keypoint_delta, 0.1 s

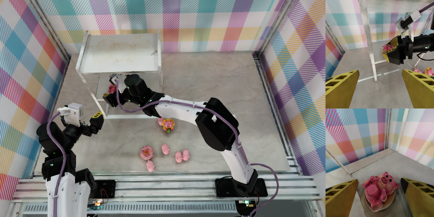R -219 671 489, -78 32 54, 57 1 82, 87. L -292 640 360, 27 22 94, 96 0 -28, 84. Camera 854, -1 87 50, 100 1 0

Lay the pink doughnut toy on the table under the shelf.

R500500499497499496502499504 L501501499507500495499500501
